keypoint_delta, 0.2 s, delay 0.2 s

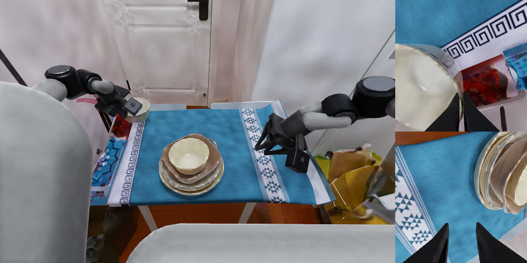R 176 412 330, -49 87 8, -86 -50 12, 29. L -262 461 525, 11 97 21, -47 24 -85, 4. Base. Camera 547, 0 72 69, 100 0 0

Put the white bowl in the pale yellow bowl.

R500500500504502499496498501 L500496501502500503497502496 B500500500
